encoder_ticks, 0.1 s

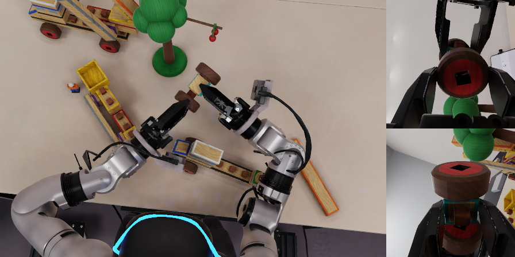R joints -46 -9 -28 14 99 75 -2, 355 -29 214, 52 81 28, 38 7 -92, 31. L joints -45 59 -54 -33 42 22 3, 318 3 203, 72 -68 15, 23 3 -97, 51. Camera 75 -31 917, 27 2 -96, 9 -100 0
1526,1951,1727,2209,3172,2904,2024,31,1533,2716,1436,1677,2522,2297,2077,51

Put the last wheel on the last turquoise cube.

1525,1954,1725,2205,3176,2901,2022,0,1535,2706,1433,1573,2552,2431,1935,11
